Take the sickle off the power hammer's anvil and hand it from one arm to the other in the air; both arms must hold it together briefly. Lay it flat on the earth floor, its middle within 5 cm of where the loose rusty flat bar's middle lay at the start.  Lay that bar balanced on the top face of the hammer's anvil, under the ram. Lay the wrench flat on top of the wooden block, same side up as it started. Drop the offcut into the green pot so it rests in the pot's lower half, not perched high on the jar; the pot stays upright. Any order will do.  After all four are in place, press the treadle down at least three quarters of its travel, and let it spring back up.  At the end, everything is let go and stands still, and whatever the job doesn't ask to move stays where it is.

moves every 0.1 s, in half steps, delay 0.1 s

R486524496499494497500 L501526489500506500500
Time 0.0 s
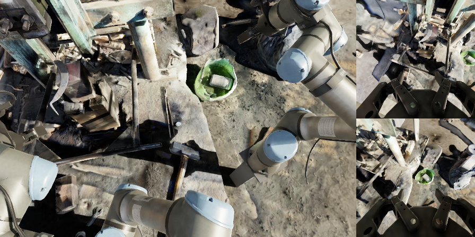C565 R568660413477588542587499549087 L387659311477587543587499549088

R474548490498488495500 L499550478500510500500
R451586482495476491500 L498590462500518500500
R441604479494470489500 L498608453500522500500
R428626475493464486500 L498630444498526499500
R426632474493464486500 L498634442498528499500
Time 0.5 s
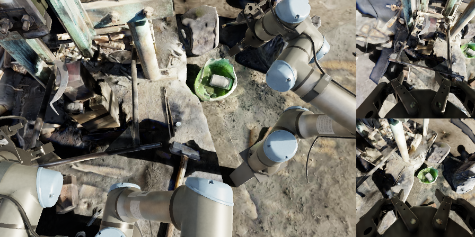C565 R559676410476590536578496562087 L387676304482587545593499538088

R423636471493462486500 L499640440498528499500
R425636472493462486500 L498640439500528500500
R423636471493462486500 L498640439500528500500
R424636473493462486500 L498640439500530500500
R424636473494460484500 L499642440500530500500
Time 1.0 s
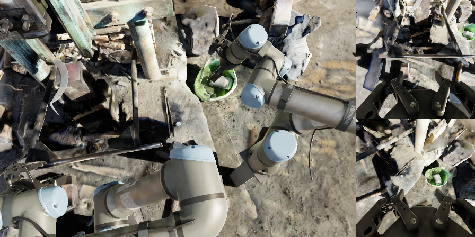C565 R542706404478594525556492582087 L387708290493588547599499516088

R425636472494460484500 L498642439498530499500
R425636472492462483500 L498642439498528499500
R425636472492462485500 L498642439498528499500
R425636472492462485500 L499642440500528500493
R425636472493462486500 L500644443500530500493
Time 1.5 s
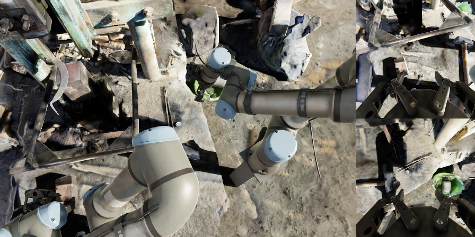C565 R526734398483597514530491595087 L386737277503588547600499495088

R430638474493462486495 L502644444498530499485
R431638477493462486495 L502644444499530497491
R440644481493464486482 L504644444499530497483
R448646484495466487486 L503644446501530498490
R459650489495466487470 L505644447500530500481
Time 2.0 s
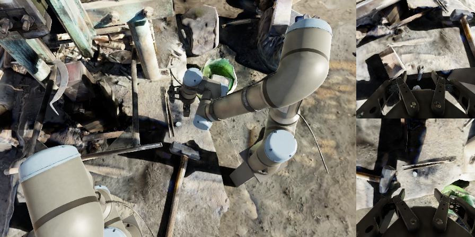C565 R510770392492600504497495600077 L386774263516589543595498469069

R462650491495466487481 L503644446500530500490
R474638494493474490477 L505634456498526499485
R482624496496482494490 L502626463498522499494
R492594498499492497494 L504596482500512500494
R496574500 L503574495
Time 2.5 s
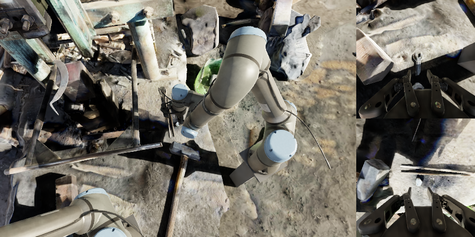C565 R503801391500600500477500597046 L387804253525589538587497450049

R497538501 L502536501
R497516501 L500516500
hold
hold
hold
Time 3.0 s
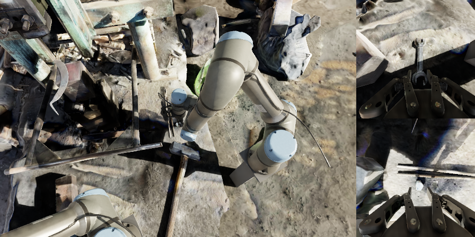C565 R503808391500600500476500597046 L387811253525589539586498449048

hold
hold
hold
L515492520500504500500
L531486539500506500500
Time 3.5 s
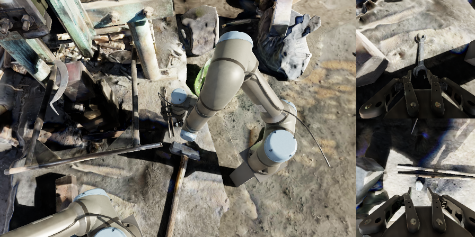C565 R503808391500600500476500597046 L388811253525589538586498449048

L538494551500508500500
L532508544
L520512527
L510504511
hold
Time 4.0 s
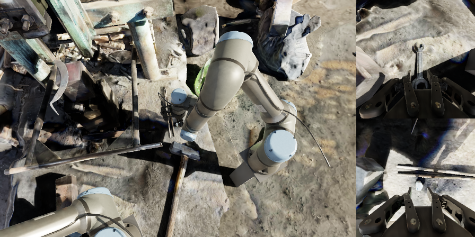C565 R503808391500600500476500597046 L394811261526589537584498446048

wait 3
R500508500498492499500 L508504511504502495500
R497518501498484499500 L517508519511504492500
R497528501498484499500 L528514531516504490500
R498530504500488500500 L530514534518504489500
R501526503 L523518526513502491500
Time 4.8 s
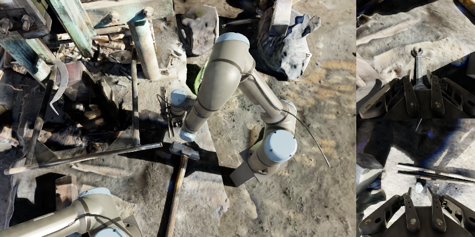C565 R502811391501600500468500595046 L398812265531585543583497444048

R501522503 L511520514507502494500
R502512501500500500460 L504520506
R500504500500500500460 L503518504
R502498501499500502460 L501512503500500500460
R502498501499500502468 L500506500500500500460
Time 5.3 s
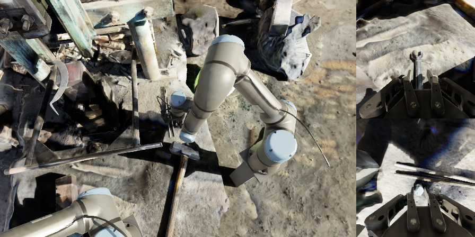C565 R502814391501600500466500594029 L400816268535582546582497443048

R502498501500500500475 L498502499500500500460
R500500500500500500475 L498500499500500500468
R500500500500500500475 L498500499500500500480
L498500499500500500479
L498502499500500500480
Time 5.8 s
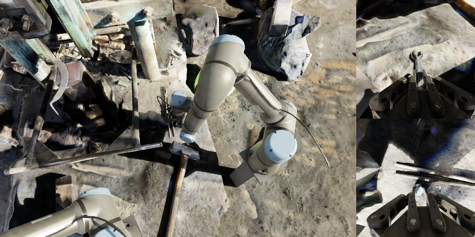C565 R502814391500600500466500594025 L400816268535581546582497443021

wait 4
R504478502 L497480501
R505456504 L495460502500496500490
R517422521 L466438515499480502490
R526406539 L442432526499462502490
R554428578 L412416536499446502490
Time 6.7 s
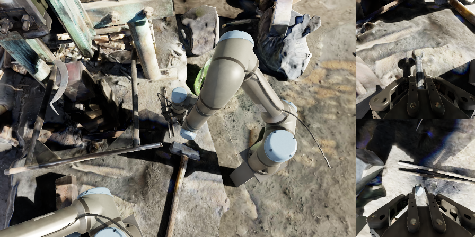C565 R504806393500600499466501594025 L397809269531582549586497450021

R571464608 L404408539502440501490
R587496629 L389416548501436503490
R585502630 L381434552501436503490
R587510629 L377462555499440502490
R587512631 L375482554500446500490
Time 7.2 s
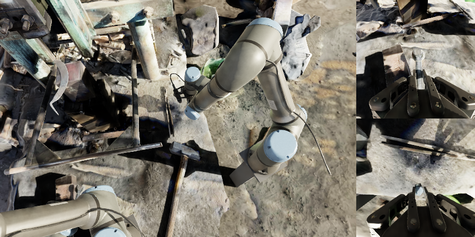C565 R522799419500600499466501594025 L373792279504582557600499496021

R587516629500498500490 L401496546500458500490
R586522628502494501490 L420498538502468501490
R586532627502490501490 L460498519502482501490
R586538627501488498490 L483500508500492500490
R581544620501484498490
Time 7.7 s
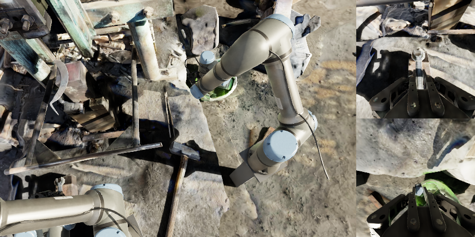C565 R539804445500600500463500593025 L354790288488581557597499523021

R576546611500482500490
R560542588500482500490
R548534571500486500490
R523520535500492500490
R510508516
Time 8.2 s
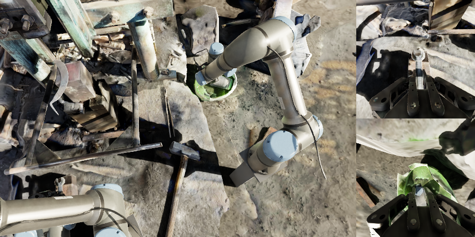C565 R556814469500600500451500587025 L354790288487582556597499523021

hold
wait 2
R499526502
R500552500
R500584500 L500514509499502502490
R500594500 L502528519497502505490
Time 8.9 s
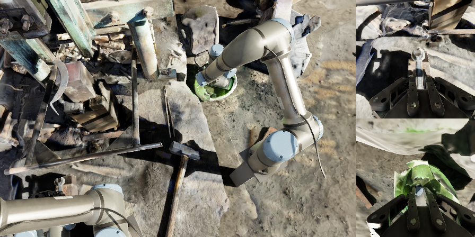C565 R557818470500600500451500587025 L354790288487582556597499523021

R497592501 L503536517
R497580501 L501530507
R499544502500500500525 L500518500500498500530
R500518500500500500525 L500508500500498500529
R498498499500500500525 L500502500500500500530
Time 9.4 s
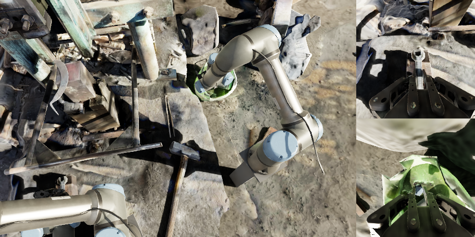C565 R557837470500600500451500587025 L355796290486582555597502523021

R498498499500500500520 L502502501500500500521
R500498500500500500507 L500500500500500500508
hold
hold
hold
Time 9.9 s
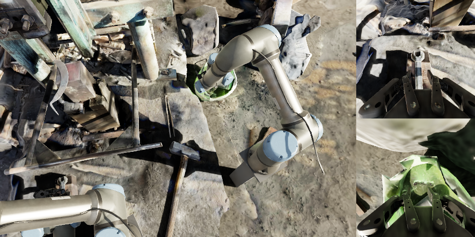C565 R557837470500600500451500587050 L355796290485582555597502523050

hold
hold
R501472498
R502446496
R509406491
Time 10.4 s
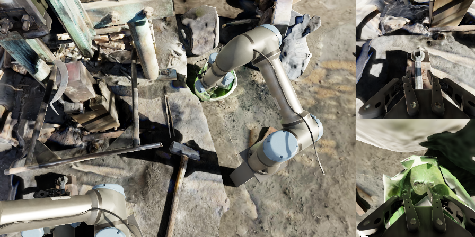C565 R557834470500600500451500587050 L355796290485582555597502523050

R518386486
R552410451493496510500 L503476495
R582450419486492516500 L502452490501502498500
R605492393482490520500 L507414510503508499500
R605500394484490521500 L507396532505514498500
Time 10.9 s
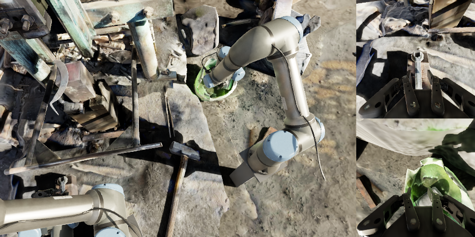C565 R567817459494600494448502585050 L355791289486582556597501522050

R608510392484492521500 L511376552508518497500
R605510393484492521500 L509370555508520497500
R605512393482490520500 L510364560508520497500
R606514395481490522500 L510364560508522497500
R607526398480490524500 L510370569509522495500
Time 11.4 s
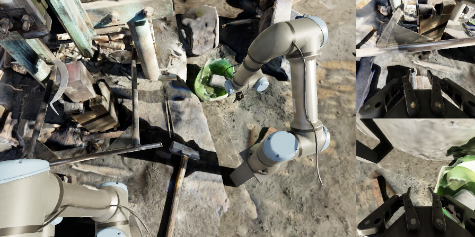C565 R589818436480596481442504581050 L357766299496579561599498510050

R610536397480490524500 L510376578509522495500
R609554403480488524508 L510392597509522495500
R608562407480488524508 L508404610509522495500
R605576417479488526515 L507416622509524495500
R604582420477488525508 L508422625509524495500
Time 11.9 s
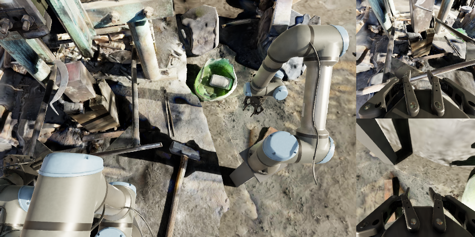C565 R616829412464585462433505574057 L359737321511574566599494490050

R603588427477488527513 L507426627509524495505
R603590427477488527507 L507426627510522493505
R601590426478488527513 L507426627510522493507
R601590426479488526508 L508426625510522493500
R598590427479488526514 L510426626509522495500
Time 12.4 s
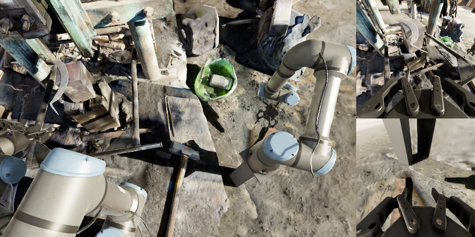C565 R638846397453570446426503567071 L360721347525569568596491473055

R597592429478488523508 L508426625509522495500
R569596437483492518509 L514454617509520495500
R542598449488494512500 L518480608506516496500
R510584465495498506500 L523514577504508497500
R500568476 L521524554
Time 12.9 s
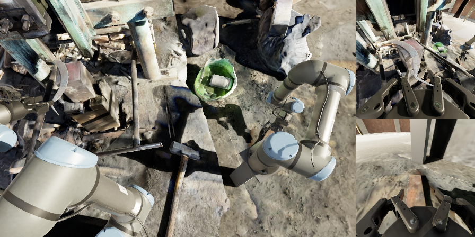C565 R656869382448552433421499561087 L363708376539563567590490457057

R494538489 L512524521
R498518495 L507512510
hold
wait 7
R496514494501498498500 L508508511
R493526490502496496500 L515516520
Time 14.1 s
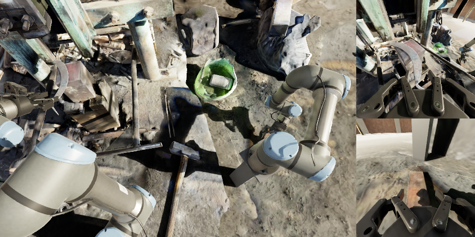C565 R656876380447552432421499561087 L365711381540563567589490456057

R494530493 L521524530
R495524496 L521526532
R498522499 L518524528
R498520499 L514520522
R499518502 L506512511498500499460
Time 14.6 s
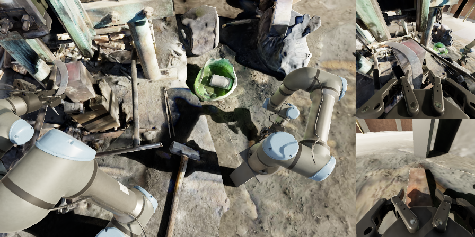C565 R655882378449553432420500560087 L370716387540563567589490456057

R499516502 L502506505498500499460
R500510500500498500493 L498500499500500500460
R500504500500498500493 L500498500499500502460
R500500500500498500486 L500498500499500502472
R497500501500500500492 L498498499499500502474
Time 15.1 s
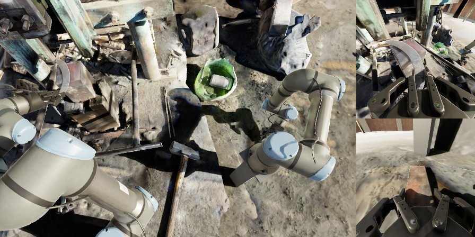C565 R655884378450553432419500559080 L370718388540563567589490456027

R497500501500500500482 L498496499500500500474
R500500500498500499488 L498496499500500500474
R500500500498500499488
R500500500500500500488
hold
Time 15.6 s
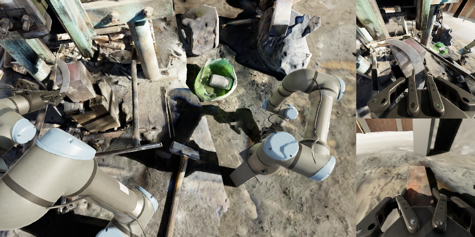C565 R655884378450553431419500559074 L370718388540563566589489456027

hold
hold
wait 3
R500496500 L502486492
R500492500 L504474482
R500488500 L509474449
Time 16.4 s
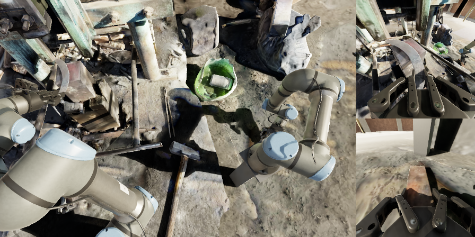C565 R655884378450553431419500559074 L370716388540563566589490456027

R499484502 L512486422
R500480504 L511490397
R500480504 L509488392
R500474504 L488478380501496503490
R500470504 L471472374501494507490
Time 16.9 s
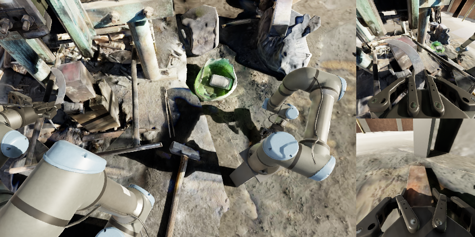C565 R655882378450553431419500559074 L372712371540563566589490456027

R501454503 L452464367500492509490
R501444503 L450462366500492509490
R500426513501504498490 L447460363499490506490
R500418524502506496490 L448460365501490507490
R500408553505514494490 L450462371499492506490
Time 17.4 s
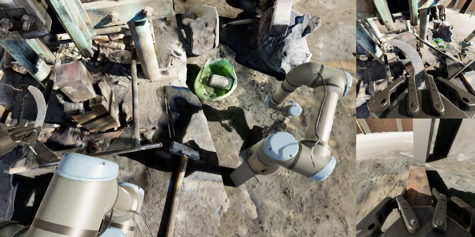C565 R655871379450553432420500560073 L361703337531565569593496463027

R500404571508518493490 L450462380500492509490
R497394591511524490490 L462470403499494506490
R496386598512526488490 L469478424500494504490
R490378601511528485490 L485488462
R484376601511528485490 L492496483
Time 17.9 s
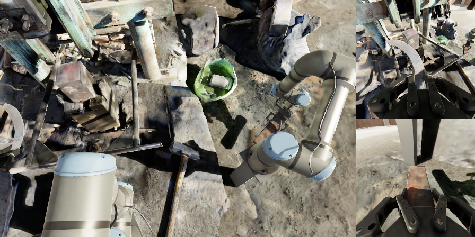C565 R654848396444562445430501572073 L352696314524567571595500468027

R463374589510528487490
R449374580511528490490
R420376558508526493490
R406382544507524494490
R384392521504522497490
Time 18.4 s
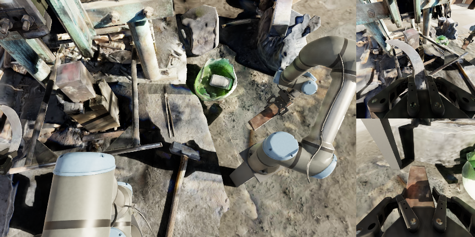C565 R643821413440570462447501585073 L352695313524567571595500468027

R378402511503520499490
R369410496500518500490
R367412495502516501490
R366414490502516501490
R365414492502516501490
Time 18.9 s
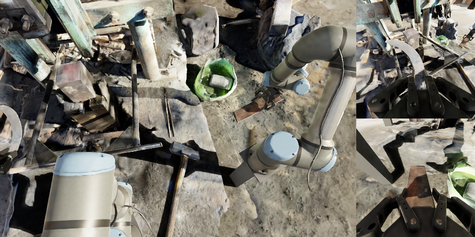C565 R615800413436571472461501592073 L352695313524567571595500468027

R366414490500516500490
R366414493502516501490
R366414490501516503490
R366414490501516503490
R366414490501516503490
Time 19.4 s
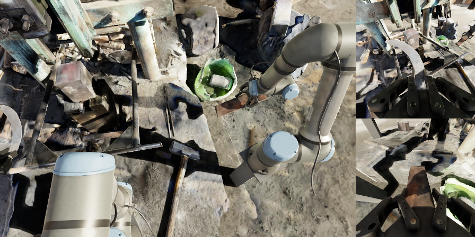C565 R585782411433571480472501596073 L352695313524567571595500468027

R366414490502516501490
R364412489501516503490
R364412489501516503490
R366414488501516503490
R365414486501516503490
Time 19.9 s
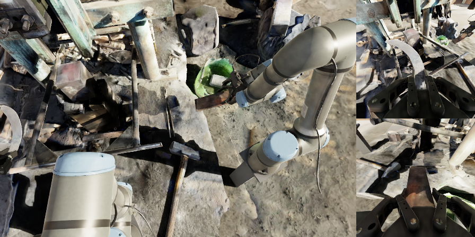C565 R557766408431571488484501599073 L352695313524567571595500468027

R366412484502516505490
R364412483503516508490
R366414479502516510490
R364412478502518510490
R364410478504518511490
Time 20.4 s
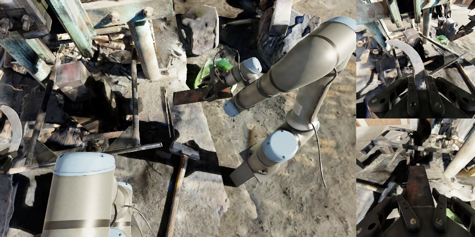C565 R524746404428569499498500600073 L352695313524567571595500468027

R364408478503518512490
R363410476504518515490
R364410474504518515490
R363408471505520518490
R365408472503520517490
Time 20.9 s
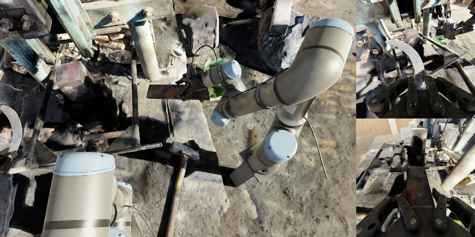C565 R494729398423563511514499599073 L352695313524567571595500468027

R363410471504520520490
R363410471505520518490
R360418470503520517490
R357426471502520514490
R353440473503518512490
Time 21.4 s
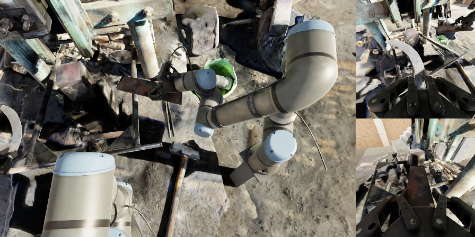C565 R463711392420554526530498595073 L352695313524567571595500468027

R352446477504518511490
R348458480503516508490
R347464482502516505490
R356476483501514503490
R363480487501514503490
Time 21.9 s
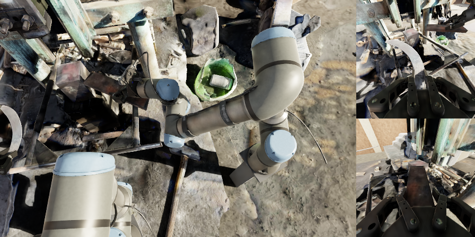C565 R429703387422550538542498591073 L352695313524567571595500468027

R381490491500512500490
R392492491500510500490
R412496494500508500490
R421492494499506502490
R442492497499506502490
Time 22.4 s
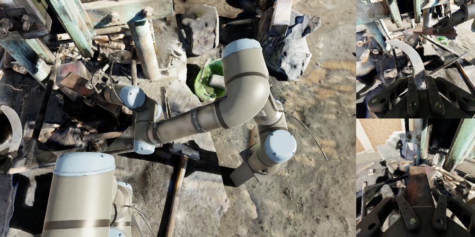C565 R404704385426551544550497587073 L352695313524567571595500468027

R453490496
R475488497
R487484499
R498484499
R498484499
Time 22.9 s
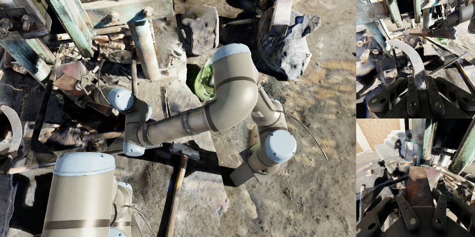C565 R397705385427552545551496586073 L352695313524567571595500468027

R498484499
R497484501
R497484501
R498484499
R500486500
R500488500
R491492509501500498490
R483498518498500495490
R470506532496500489490
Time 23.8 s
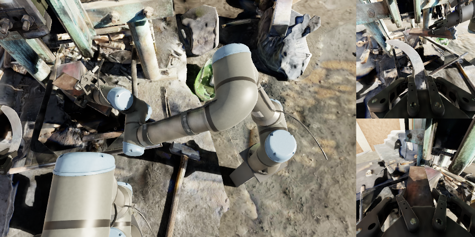C565 R396705385428552545551496586073 L352695313524567571595500468027

R463512540494500489490
R457510544497498492490
R456506546498498495490
R453502549
R450500554
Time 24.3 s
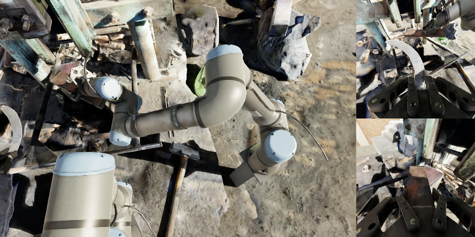C565 R389708393432559543550494586073 L352695313524567571595500468027

R446500559
R443498561
R441498561503500504490
R441496561502500505490
R449498553503500508490
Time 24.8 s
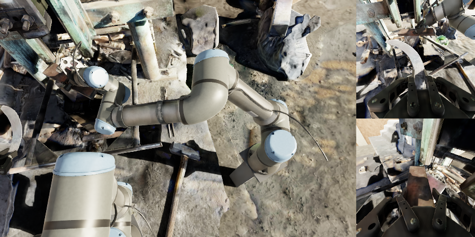C565 R375711407432559544550494586073 L352695313524567571595500468027

R456496548503500508490
R473502529504500506490
R485504517
R495510506
R497510505
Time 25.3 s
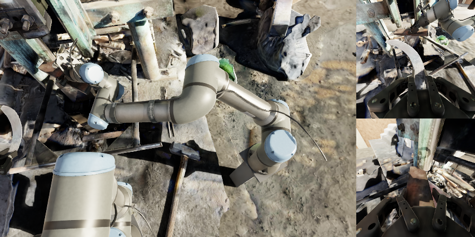C565 R368713414430556545550494586073 L352695313524567571595500468027

R499510502
R502510501
R502510501
R502510501
R502510501
R502510501
R502510501
R502508501
R502506501500500500514
